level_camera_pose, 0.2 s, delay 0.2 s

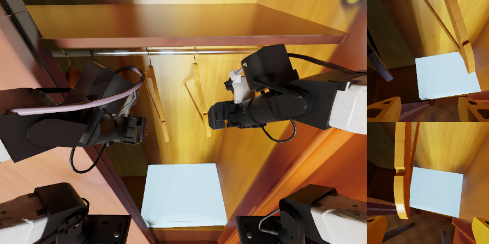R 126 297 338, -22 73 65, 97 10 22, 79. L -147 299 307, 4 68 73, 99 7 -11, 51. Camera 437, 0 68 73, 100 0 0
R532574334478573565597510522079 L463575327504568573599507489051

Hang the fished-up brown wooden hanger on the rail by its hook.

R532576333477574563597509524080 L463575327504568573599507489052
